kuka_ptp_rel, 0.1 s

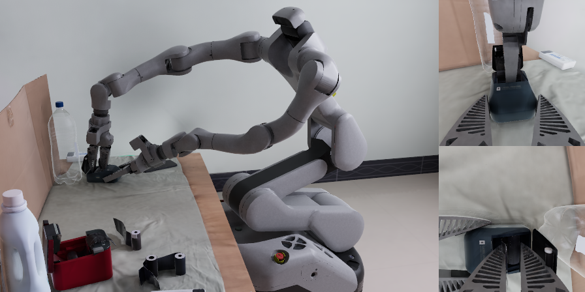R joints 32 -33 -100 -47 20 -43 61, 651 -353 35, 11 -6 -99, 86 -50 13, 26. L joints 25 -15 50 -60 -16 25 14, 599 -323 23, 69 -55 -47, -62 -78 0, 99. Base. Camera 980 1595 840, -38 -86 -34, -91 41 0

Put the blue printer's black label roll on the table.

R: PTP_REL {A1 2.03, A2 -1.62, A3 -0.67, A4 -4.16, A5 0.00, A6 -2.22, A7 1.09}
R: GRIP(0.0)
L: GRIP(58.4)
